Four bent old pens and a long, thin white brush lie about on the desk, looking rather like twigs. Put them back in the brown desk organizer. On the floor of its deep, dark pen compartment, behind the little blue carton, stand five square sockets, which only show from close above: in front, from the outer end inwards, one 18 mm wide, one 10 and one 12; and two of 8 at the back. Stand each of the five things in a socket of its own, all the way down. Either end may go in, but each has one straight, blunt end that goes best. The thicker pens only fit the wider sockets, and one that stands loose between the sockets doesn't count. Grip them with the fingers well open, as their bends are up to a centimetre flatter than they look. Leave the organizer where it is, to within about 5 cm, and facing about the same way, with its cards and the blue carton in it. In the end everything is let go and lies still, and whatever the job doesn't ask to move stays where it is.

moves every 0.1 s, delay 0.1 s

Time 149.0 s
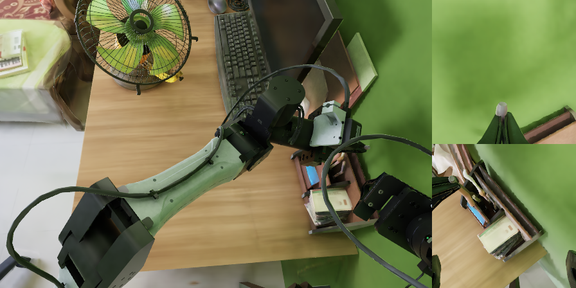C564 R571597274525577558586510450098 L570605301598507482481524405004

L501494496503501497496
L500496499
L499498500
hold
hold
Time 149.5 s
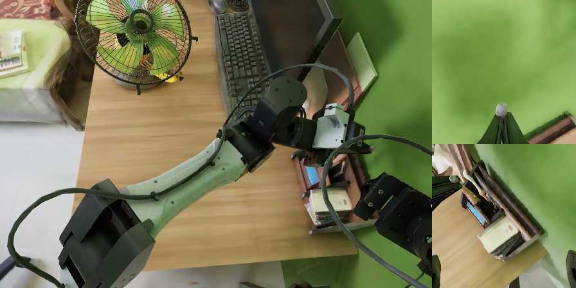C564 R571597274525577558586510450098 L571603299598504481480528406004

hold
L499502501
L499502501
L499502501
L499502501
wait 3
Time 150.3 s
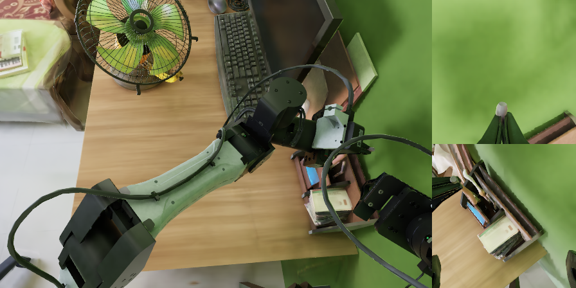C564 R571597274525577558586510450098 L571603299598504481480528406004

hold
L503508500
L506518500
L506527502
L507533503
L506533503
L504528503
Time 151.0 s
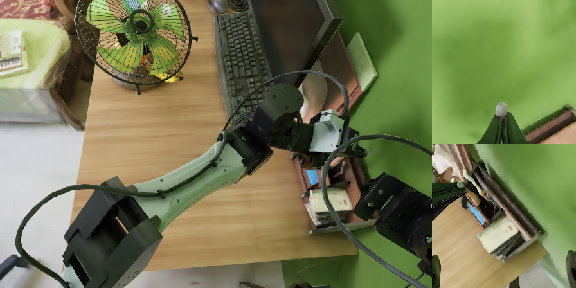C564 R571597274525577558586510450098 L571608300598504481480528406004

L502520502
L501515502
L501516503
L501517503
L501518503
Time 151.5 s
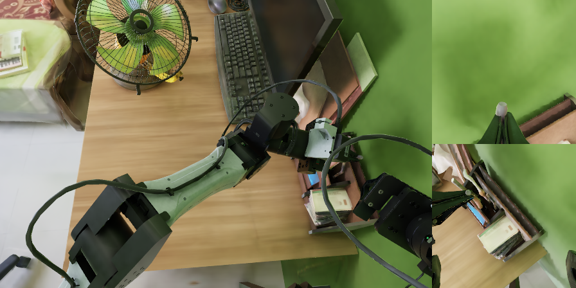C564 R571597274525577558586510450098 L571614300598504481480528406004

L501519503
L501517503
L501515502
L501512502
L501510502
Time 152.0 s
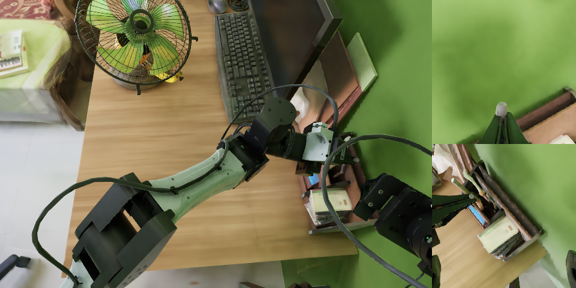C564 R571597274525577558586510450098 L571617300598504481480528406004

L501509502
L501510502
L501510502
L501509502
L500506501
